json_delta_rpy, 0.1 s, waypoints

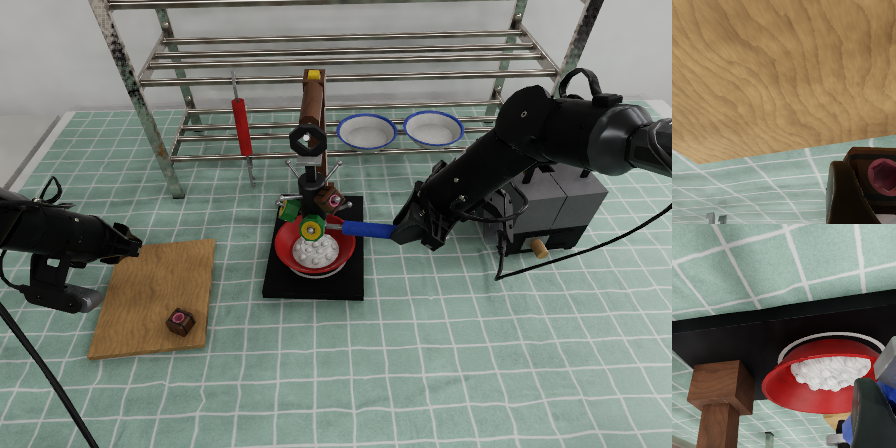R 387 -70 108, 15 52 -84, -96 28 0, 20. L 421 335 53, 55 -18 -82, 32 95 0, 27. Camera 0 29 528, 69 -2 -72, -3 -100 -1

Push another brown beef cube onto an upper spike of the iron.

{"right": {"position": {"x": 1.0, "y": -0.1, "z": 0.1}, "rotation": {"roll": 0.0, "pitch": -0.4, "yaw": 0.5}, "grip": 0.00}, "left": {"position": {"x": 4.4, "y": -20.1, "z": 10.0}, "rotation": {"roll": 4.7, "pitch": -5.9, "yaw": -10.7}, "grip": 0.21}}
